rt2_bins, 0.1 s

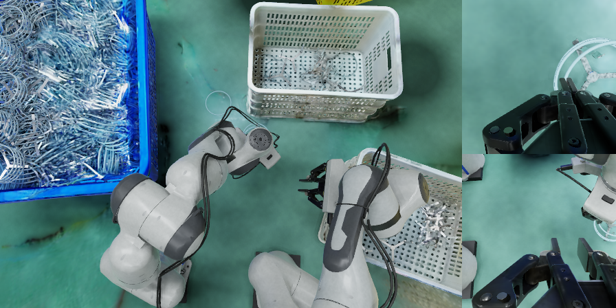R 290 -243 313, 6 64 -76, 100 -8 1, 27. L 457 -96 49, 14 1 -99, 99 1 14, 3. Camera 162 -52 1317, 21 4 -98, 7 -100 -2

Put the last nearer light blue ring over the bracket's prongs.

0 128 128 128 128 128 128 179 128 128 126 128 132 128 255
